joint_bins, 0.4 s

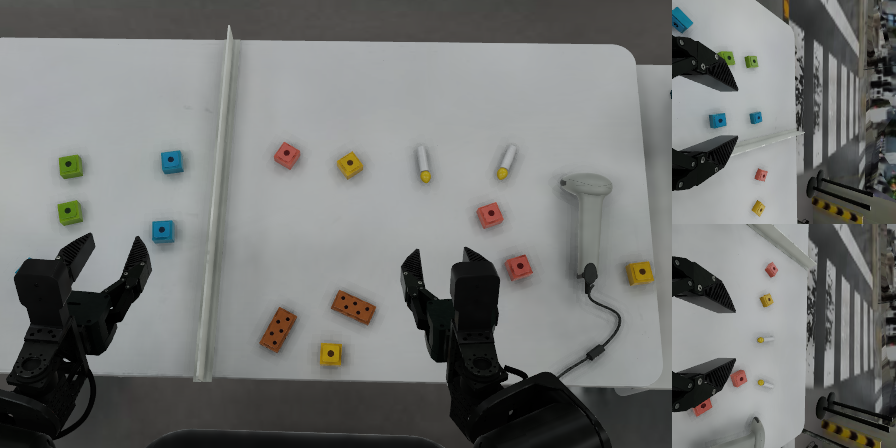R joints 17 -15 12 -134 -23 45 -24, 396 -163 159, 80 6 -60, 6 -100 -1, 61. L joints 25 25 8 -132 29 34 8, 404 285 168, 85 -7 -53, -6 -100 3, 60. Camera 116 -23 1155, 31 1 -95, 2 -100 0

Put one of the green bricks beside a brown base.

109 127 127 125 95 169 103 156 118 141 153 125 156 180 126 155
